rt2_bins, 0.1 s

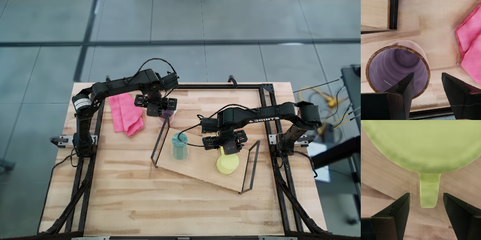R -1 -175 87, -18 -2 -98, -20 98 1, 41. L 180 125 116, 2 -1 -100, 13 99 -1, 35. Camera -303 13 1038, 42 0 -91, 0 -100 0

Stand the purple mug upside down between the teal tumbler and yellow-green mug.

0 130 129 138 128 128 128 124 128 128 124 128 128 128 141
